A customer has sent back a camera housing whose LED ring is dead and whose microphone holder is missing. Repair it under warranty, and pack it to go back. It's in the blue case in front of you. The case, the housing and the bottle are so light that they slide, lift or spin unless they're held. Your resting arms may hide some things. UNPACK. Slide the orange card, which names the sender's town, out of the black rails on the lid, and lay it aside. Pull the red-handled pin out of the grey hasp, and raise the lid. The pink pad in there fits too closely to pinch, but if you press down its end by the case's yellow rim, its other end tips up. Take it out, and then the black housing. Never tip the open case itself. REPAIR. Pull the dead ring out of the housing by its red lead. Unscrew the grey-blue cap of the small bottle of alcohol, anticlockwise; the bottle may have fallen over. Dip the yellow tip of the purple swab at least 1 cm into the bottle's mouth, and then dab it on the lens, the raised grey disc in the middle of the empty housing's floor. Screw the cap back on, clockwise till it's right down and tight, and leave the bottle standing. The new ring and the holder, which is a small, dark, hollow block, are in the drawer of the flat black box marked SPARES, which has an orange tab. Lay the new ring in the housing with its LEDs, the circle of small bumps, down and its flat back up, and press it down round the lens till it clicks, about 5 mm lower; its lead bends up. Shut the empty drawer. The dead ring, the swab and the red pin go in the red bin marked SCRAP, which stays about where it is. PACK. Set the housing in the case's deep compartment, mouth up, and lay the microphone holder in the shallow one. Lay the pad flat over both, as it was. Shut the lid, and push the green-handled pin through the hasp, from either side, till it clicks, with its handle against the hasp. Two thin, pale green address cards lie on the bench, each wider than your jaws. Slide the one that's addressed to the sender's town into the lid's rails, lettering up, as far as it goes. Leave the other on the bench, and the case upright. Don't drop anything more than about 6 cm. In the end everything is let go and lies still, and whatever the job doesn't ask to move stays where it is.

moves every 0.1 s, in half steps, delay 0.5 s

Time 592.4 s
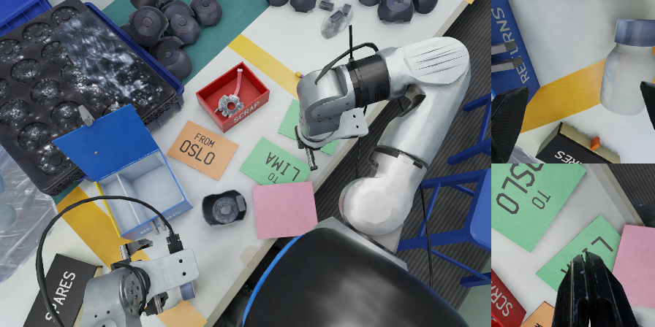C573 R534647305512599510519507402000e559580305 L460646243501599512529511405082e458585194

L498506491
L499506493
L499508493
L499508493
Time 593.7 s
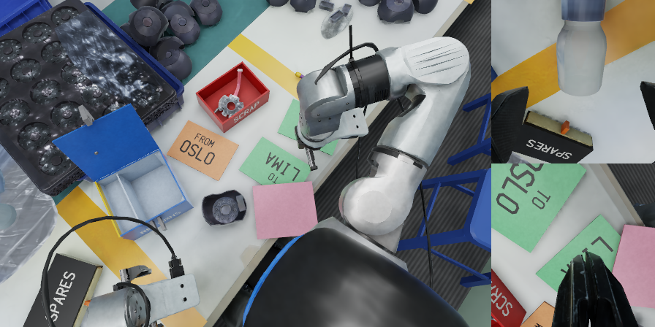C573 R534647305512599510519507402000e559580305 L459647232497600499528500404082e460585189

L498532501
L497532503
L497532503
L497530503
L497530503
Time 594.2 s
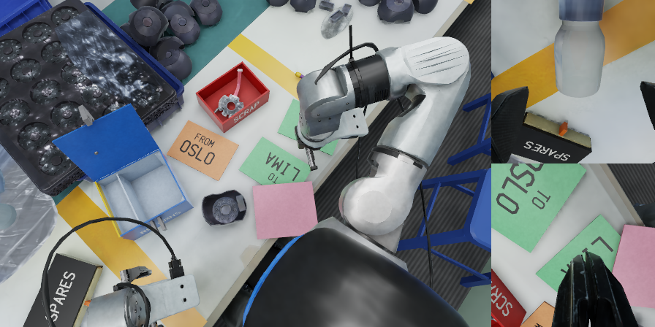C573 R534647305512599510519507402000e559580305 L459648232498600499528499404082e460586189

L497532503
L497532503
L497532503
L497532503
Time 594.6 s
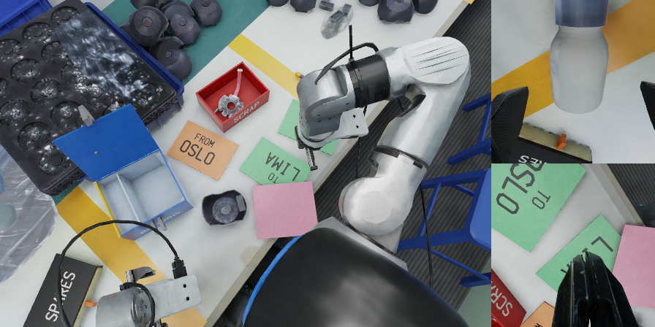C573 R534647305512599510519507402000e559580305 L459654232498600498528499404082e458588191

L498524501
L498516501
L498510501
L500506503500502500460
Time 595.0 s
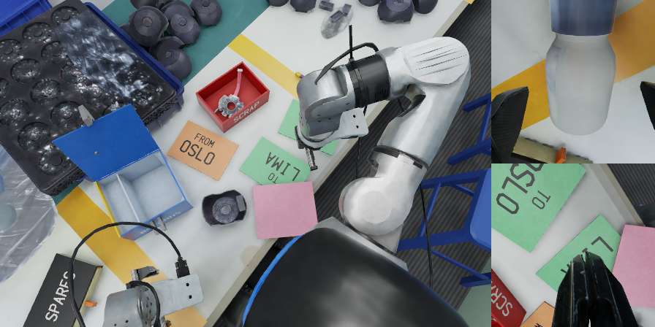C573 R534647305512599510519507402000e559580305 L459660232498600498528499404082e457590193

L500502503500502500460
L501500502500502500473
L503500500500502500486
L503500500500502500486
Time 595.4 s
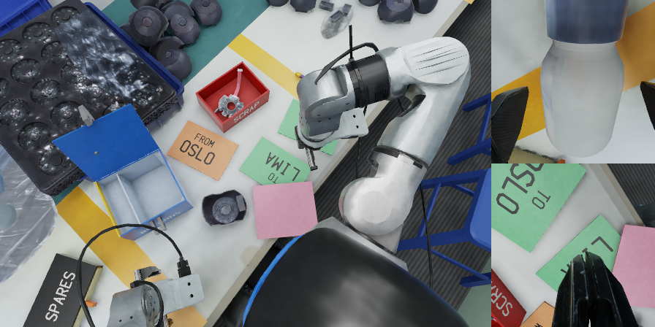C573 R534647305512599510519507402000e559580305 L459664232498600498528499404082e456592194

L501500502500502500486
L501488502
L500476500
L503466500
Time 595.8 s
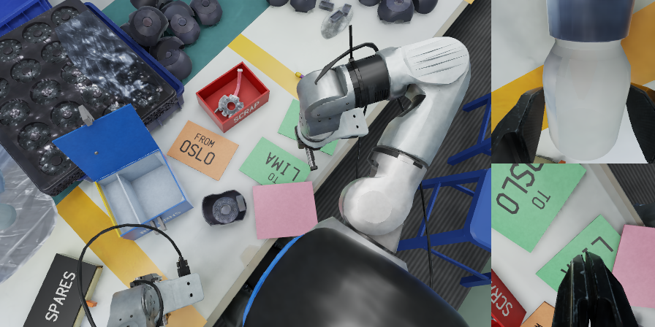C573 R534647305512599510519507402000e559580305 L459665232498600498528499404055e456592195

L504462502
L505462503
L508464506
L512466508
L513468510
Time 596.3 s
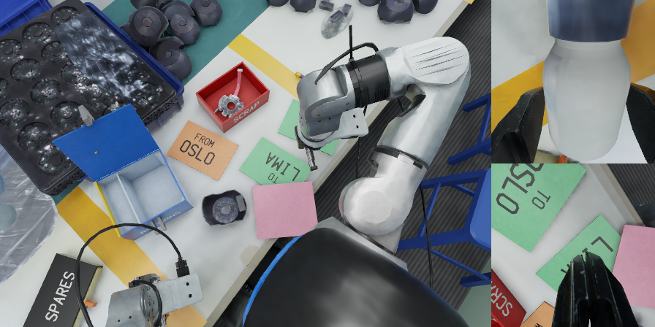C573 R534647305512599510519507402000e559580305 L458663232497600498528499404055e456591194

L513468510
L513466510
L515466511
L511472509
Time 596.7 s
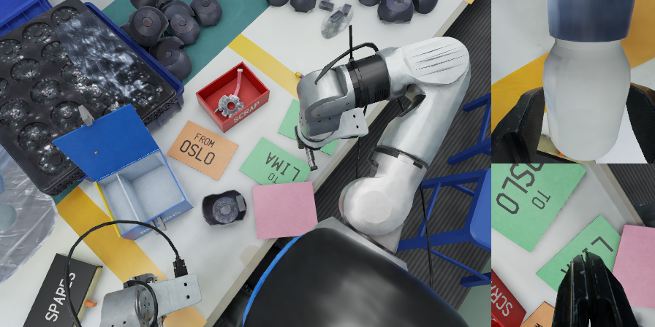C573 R534647305512599510519507402000e559580305 L459656232497600498526499404055e457588192

L511472509
L512470511
L515468511
L515468511
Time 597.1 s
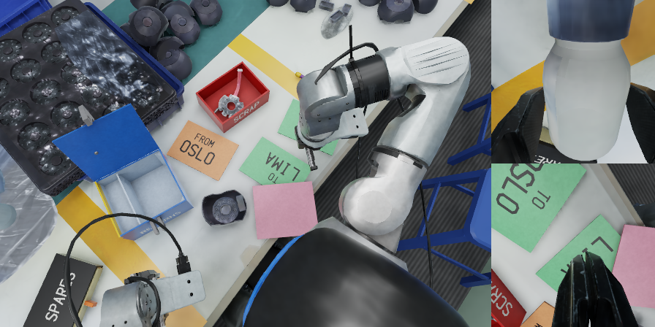C573 R534647305512599510519507402000e559580305 L461651234497600499527499404055e458586193

L513466510
L513466510
L512472508
L508484506
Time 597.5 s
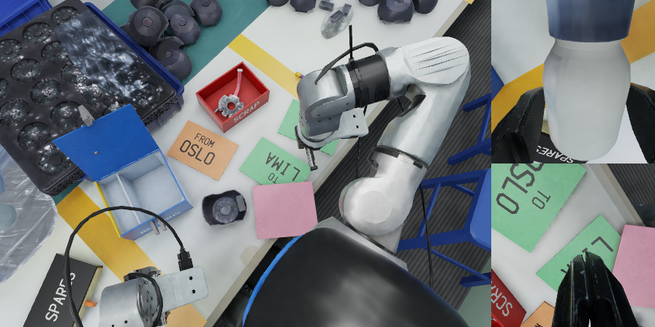C573 R534647305512599510519507402000e559580305 L463646235497600499527500404055e458584193

L504492505
L501494502
L500496503
L500496503
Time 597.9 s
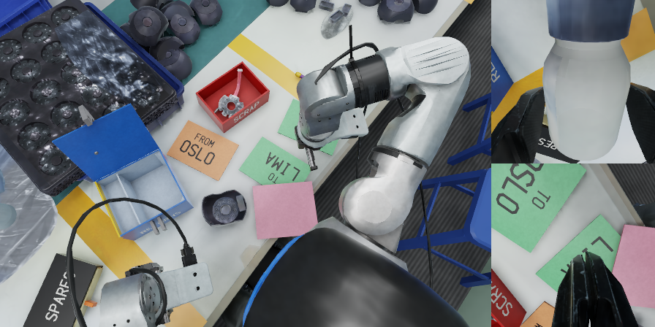C573 R534647305512599510519507402000e559580305 L465641237497600499527499404055e459582194

L500496503
L500496503
hold
hold
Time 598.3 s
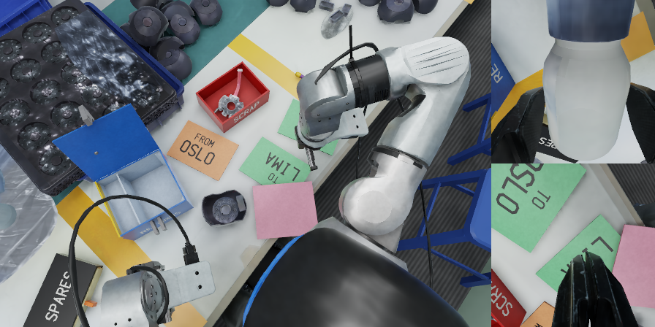C573 R534647305512599510519507402000e559580305 L466640237498600498527499404055e459581195

hold
hold
L501502502e498500501
L505508506502500496490e498506501
L512516511505504488490e496512501
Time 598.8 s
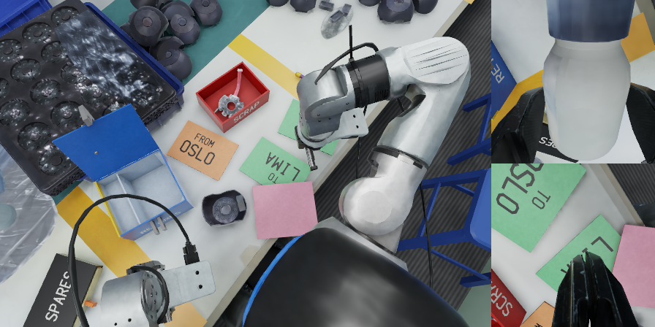C573 R534647305512599510519507402000e559580305 L466640237498600499527499404055e459581195

L520526517509506479490e493520498
L528534524514510473490e492526499
L537538529518508469490e490532498
L547540534521508463490e490538498
L552538537526506457490e492544496
L558534540531504453490e494546492
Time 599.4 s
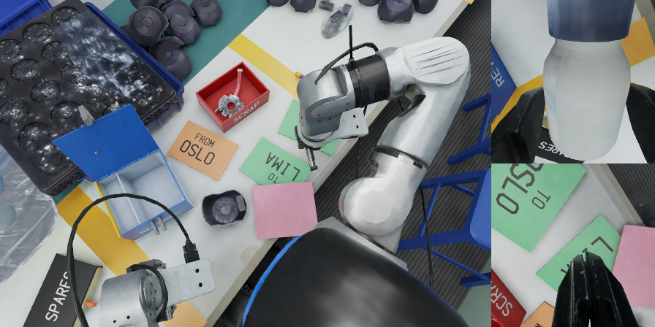C573 R534647305512599510519507402000e559580305 L467642239503600501526500403055e458583195

L560526543537498450490e497550490
L562518545540492448490e500552487
L559508545543484445490e504554483
L552500543544478444490e507554481
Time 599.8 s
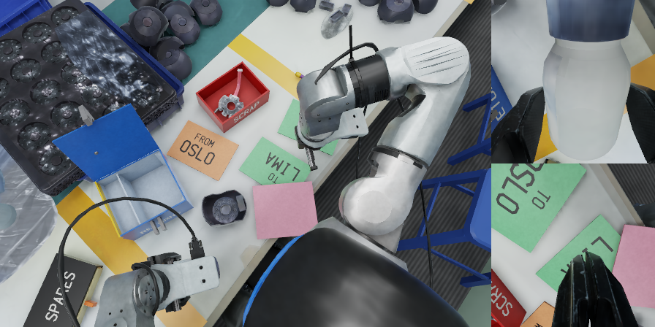C573 R534647305512599510519507402000e559580305 L473649243522597509524504403055e456589195

L542490540546470443490e512552477
L530482535544464444490e516550476
L516476528544458447490e521548472
L501472523541452449490e524544469
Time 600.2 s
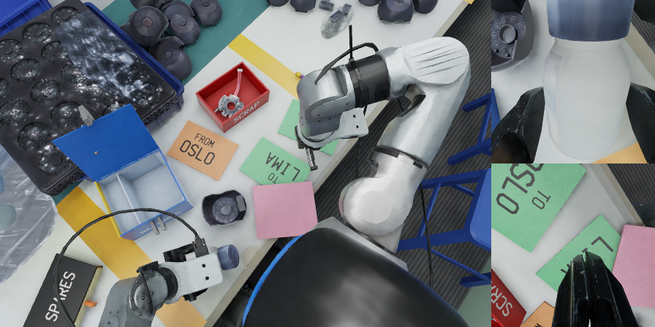C573 R534647305512599510519507402000e559580305 L484656250551580532533516407055e456599192

L488470513538448455490e528540468
L476472502535446457490e530534467
L468474493530446461490e531528468
L460478484527448467490e529524470
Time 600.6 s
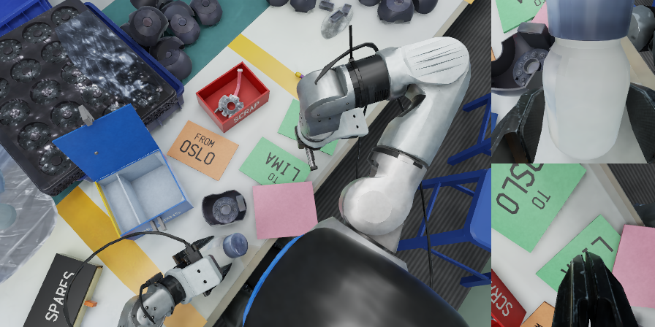C573 R534647305512599510519507402000e559580305 L489658254562554557556521420055e458608188

L461480476522450471490e529518473
L463484471519454473490e528514474
L467486470516460479490e525510476
L473488471511466482490e521506482
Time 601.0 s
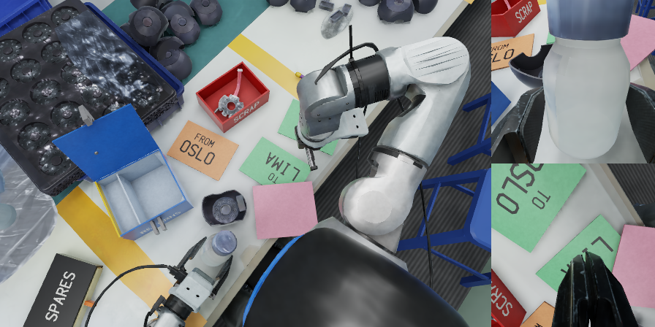C573 R534647305512599510519507402000e559580305 L487656255549526583583516446055e464615183

L481490474510476487490e515502484
L490492482507484489490e511502491
L495494488505492493490e506500495
L503494495503496495490
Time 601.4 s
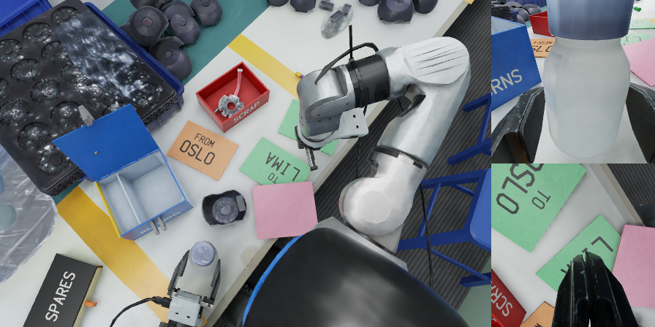C573 R534647305512599510519507402000e559580305 L479655250522509597597505478055e469619178

L506496495500498494490
L509496495500500494490
L510496497500500494490
L507498496
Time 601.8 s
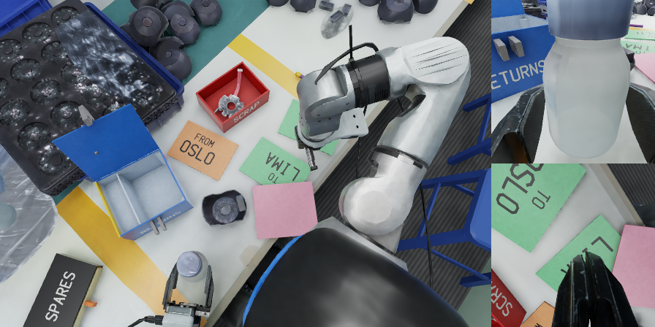C573 R534647305512599510519507402000e559580305 L475655247511505599599502488055e471620176

L505498496
hold
hold
hold
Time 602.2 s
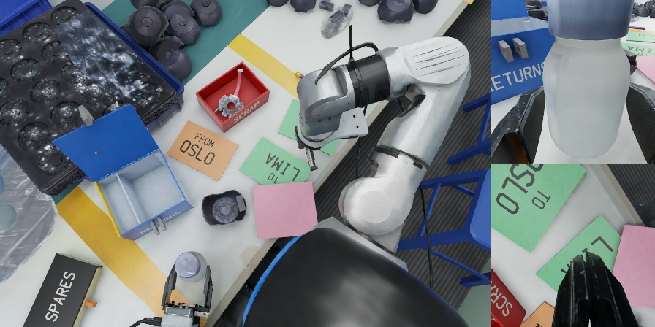C573 R534647305512599510519507402000e559580305 L476654247511504599599501489055e471620176

hold
L500506500
L500512500
L500516500
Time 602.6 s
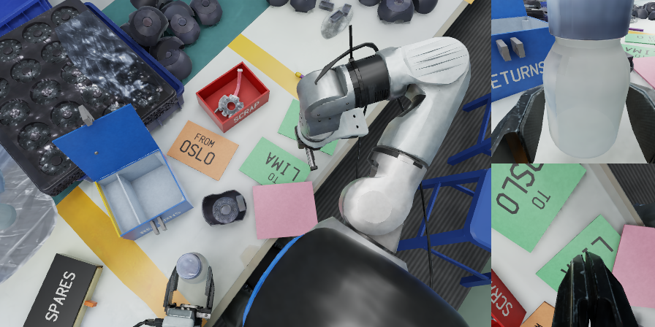C573 R534647305512599510519507402000e559580305 L476654247511504599599500489055e471620176

L500516500
L500514500
L498514501
L498514501
L500514500
L500514500
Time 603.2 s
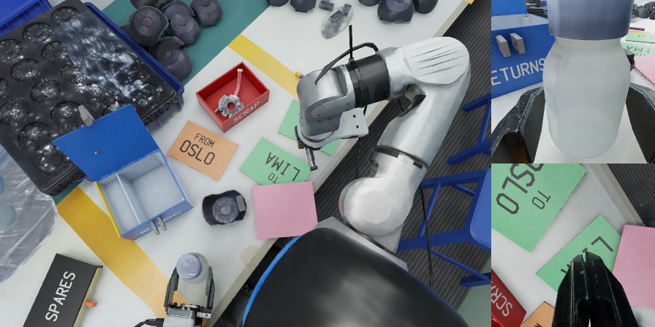C573 R534647305512599510519507402000e559580305 L476656247510504599599500490055e472621176

L500514500
L497514500
L499514498
L500514500
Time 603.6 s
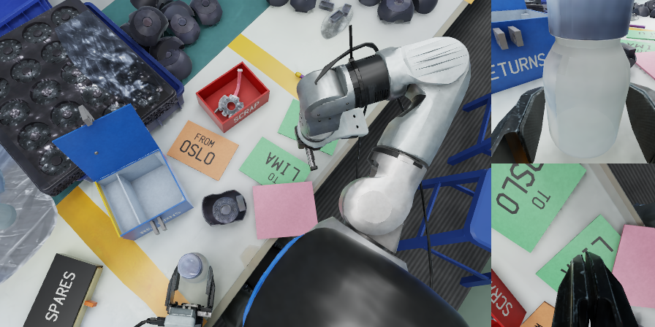C573 R534647305512599510519507402000e559580305 L476658247510504599599500490055e472623177

L500512500
L498508501
L498508501
L500506500
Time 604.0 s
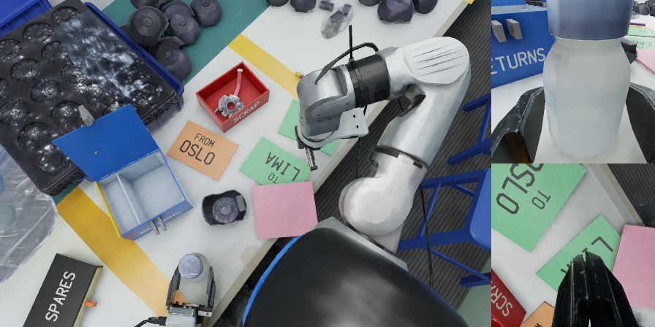C573 R534647305512599510519507402000e559580305 L476660247510504599599500490055e473625177

L500506500
L500506500
L500506500
L500506500
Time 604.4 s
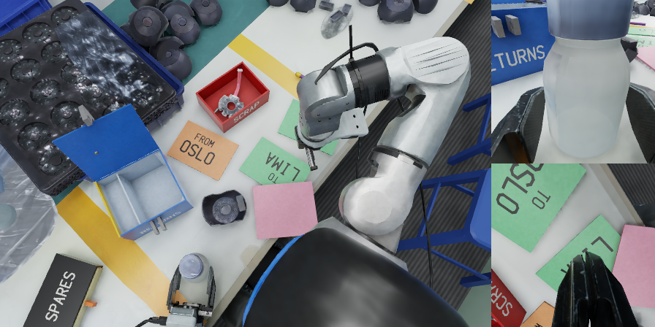C573 R534647305512599510519507402000e559580305 L476660247510503599599500490055e473626178

L500506500
L500506500
L500506500
L500506500
L500504500
L499504498
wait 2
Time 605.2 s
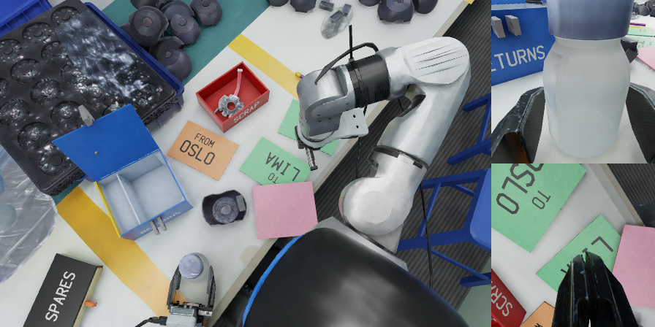C573 R534647305512599510519507402000e559580305 L476660247510502599599500490055e473626178

hold
R496500498e498500501
R481502493497498505500e493500504
R460502481492496512500e487500506
R437502469487496522500e478500508
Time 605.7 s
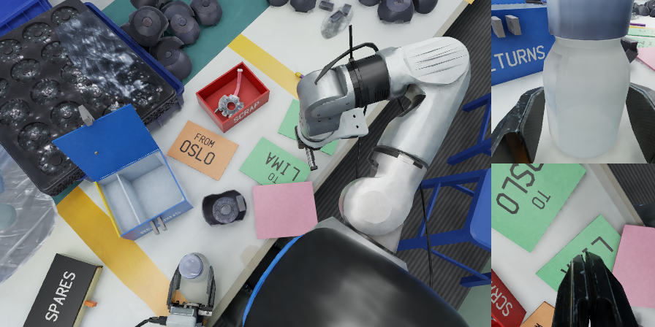C573 R534647305512599510519507402000e559580305 L476661247510502599599500490055e473626178

R417498455484498527500e469500513
R402494444479500531500e459500514
R389486431474502535500e452500515
R379478422471506537500e447498511
R372468414469512537500e438496508
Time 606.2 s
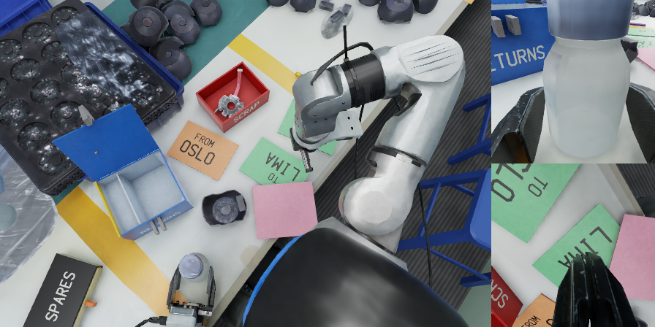C573 R530647303508599507521506402000e557581306 L476661247510502599599500490055e473626178

R371458410469518534500e433494504
R377452411466526528500e431494499
R380448411465532524500e428492493
R386446416469538519500e427490486
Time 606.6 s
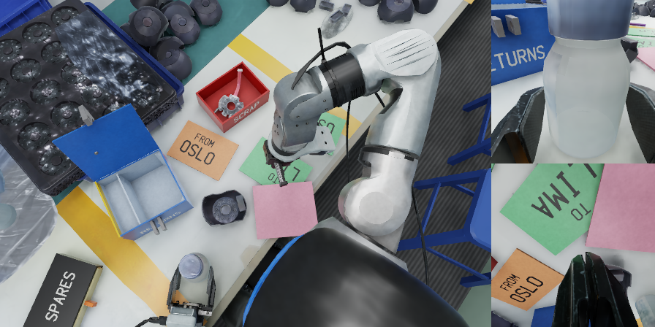C573 R513647293490599495522497403000e549581308 L476661247510502599599500490055e473626178

R397450422471544512500e427490478
R409458430473550502500e427488473
R421466438478554493500e429488466
R436478447483554486500e431488459
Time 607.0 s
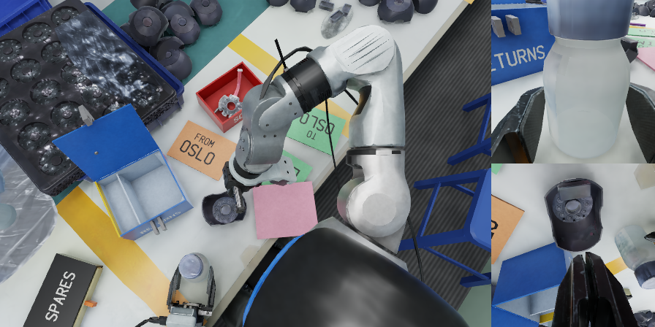C573 R489640274469592477514480403000e534580309 L476661247510502599599500490055e473626178

R451488455490556479500e438488455
R468498462496554474500e443488451
R483504467500554469500e449490449
R498510473504550468500e457490450
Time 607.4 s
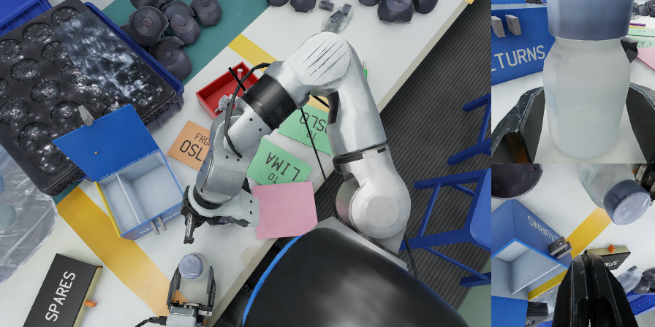C573 R475635261461588472494467406000e522579305 L476661247510502599599500490055e473626178

R510514478508548467500e463492450
R520514483511542467500e470492452
R525512489513538468500e477494457
R526508491511534472500e482494463
